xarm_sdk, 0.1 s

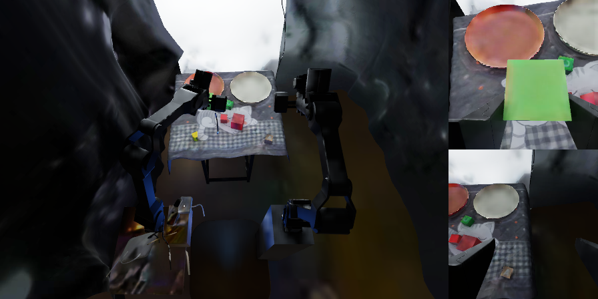R 353 -258 268, 75 -1 -66, -1 -100 0, 86. L 459 71 132, 63 -10 -77, -16 -99 -1, 44. Camera -190 -25 913, 48 2 -88, 0 -100 -2
right.set_servo_cartesian([353.0, -258.1, 267.5, 179.7, -48.6, -0.5])
right.set_gripper_position(850)
left.set_servo_cartesian([459.2, 70.9, 132.5, -179.4, -39.7, -9.8])
left.set_gripper_position(439)

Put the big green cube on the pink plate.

right.set_servo_cartesian([353.1, -258.3, 267.5, 179.7, -48.6, -0.5])
left.set_servo_cartesian([467.4, 72.1, 140.7, -179.0, -39.9, -9.9])
left.set_gripper_position(0)
